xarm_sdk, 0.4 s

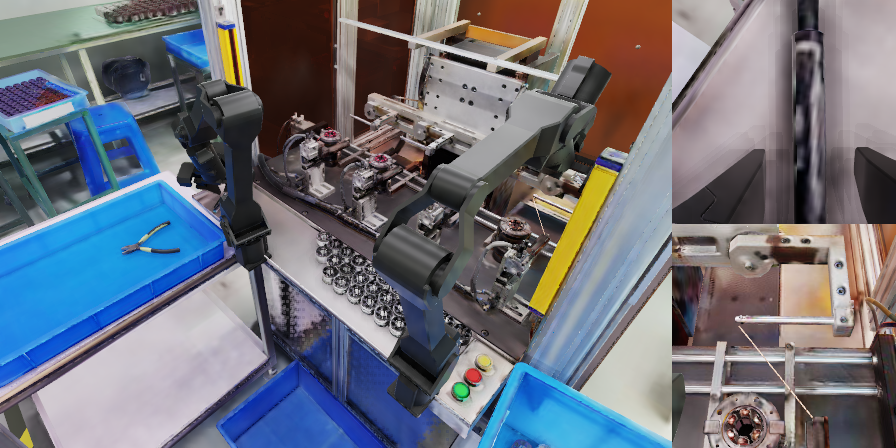R 355 -220 395, 76 2 -65, 2 -100 0, 86. L 86 457 141, 33 23 -92, 57 -82 0, 31. Camera -338 -377 785, 54 54 -65, 71 -71 0
right.set_servo_cartesian([354.8, -219.7, 395.4, -179.6, -49.2, 0.8])
right.set_gripper_position(850)
left.set_servo_cartesian([85.7, 456.9, 140.9, 179.9, -23.4, 35.1])
left.set_gripper_position(304)

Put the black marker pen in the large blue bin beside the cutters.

right.set_servo_cartesian([354.8, -219.7, 395.5, -179.6, -49.3, 0.8])
left.set_servo_cartesian([85.7, 457.1, 138.1, 179.7, -23.2, 35.1])
left.set_gripper_position(316)
